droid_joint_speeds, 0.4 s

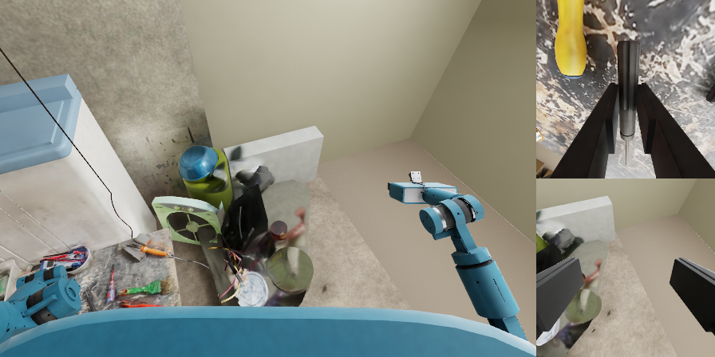R joints 116 -86 72 93 -5 -71 -160, 597 -432 437, 75 -3 -66, -2 -100 3, 72. L joints -109 -77 53 -27 16 55 -24, 253 732 52, -17 12 -98, 78 -59 -21, 15. Torso joints 272. Base. Camera 62 -2 1084, 66 1 -75, 1 -100 -1

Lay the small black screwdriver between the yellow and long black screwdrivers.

[0.01, 0.00, 0.00, 0.03, 0.00, -0.04, 0.00, 0.00, -0.29, 0.23, 0.28, 0.65, -0.15, -0.25, -0.34, 1.00, -0.014, 0.000, 0.000, -0.002]
